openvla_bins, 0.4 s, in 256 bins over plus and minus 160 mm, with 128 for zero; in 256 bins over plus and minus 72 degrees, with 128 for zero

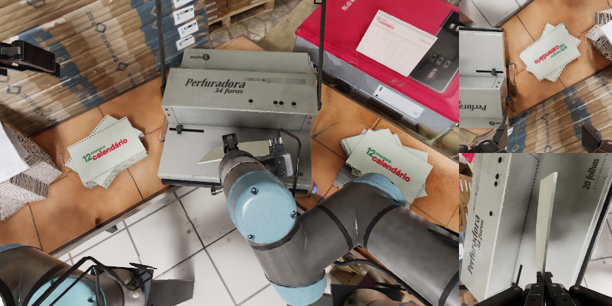R 2 12 614, -12 -17 98, 20 96 19, 3. L -337 -141 463, 4 -4 100, -100 -3 4, 87. Camera 768, -4 -42 -91

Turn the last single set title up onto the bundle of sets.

191 133 130 85 135 139 0 128 128 128 128 128 128 254
